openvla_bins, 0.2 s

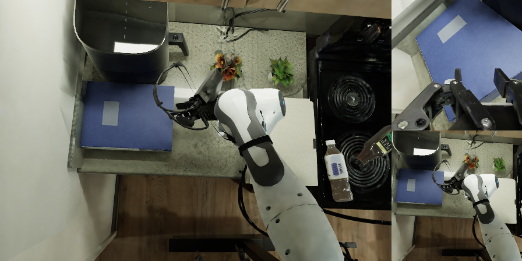R -65 -63 909, -84 2 54, 40 -65 65, 48. Camera 1050, 8 -15 -99

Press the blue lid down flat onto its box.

127 128 128 129 129 129 253
